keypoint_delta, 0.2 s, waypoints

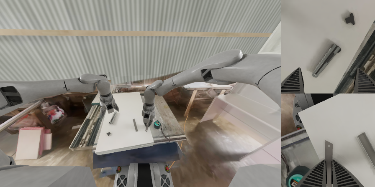R 56 605 429, -1 100 0, -97 -1 26, 11. L -257 518 484, -13 97 22, -87 0 -50, 119. Base. Camera 674, 0 55 84, 100 0 0

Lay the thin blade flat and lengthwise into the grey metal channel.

R499498499497500501506501498 L500500500504500502496500498 B500500500
